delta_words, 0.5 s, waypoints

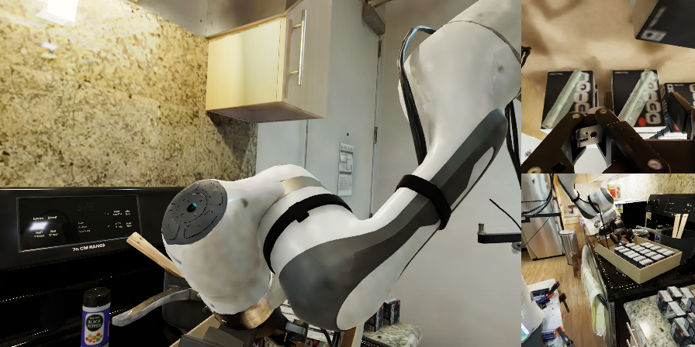R 35 274 517, 28 70 66, -92 -1 40, 56. Camera 325, 0 0 100, 100 -5 0

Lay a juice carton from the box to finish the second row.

R right 4 down 2 away 3 tipaway 0 close 3
